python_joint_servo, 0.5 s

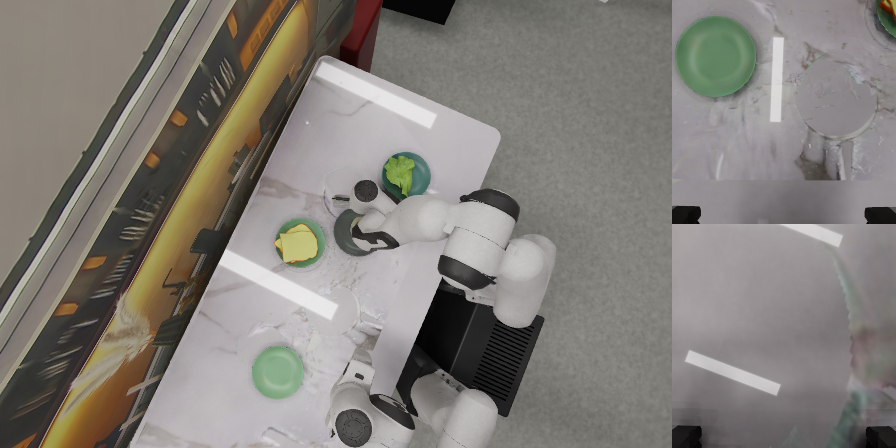R joints 2 30 -7 -136 14 165 99, 481 -285 15, -2 1 -100, -95 -31 1, 78. L joints 0 -39 -1 -158 0 120 45, 334 214 323, 3 0 -100, -1 -100 0, 78. Camera 483 -63 1361, 4 -9 -99, -92 -40 0
right.servo_j([0.028, 0.522, -0.114, -2.377, 0.244, 2.875, 1.729])
right.gripper.move(0.078)
left.servo_j([-0.008, -0.686, -0.010, -2.760, -0.006, 2.101, 0.780])
left.gripper.move(0.078)

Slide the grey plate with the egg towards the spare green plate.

right.servo_j([0.148, 0.458, -0.119, -2.490, 0.279, 2.934, 1.872])
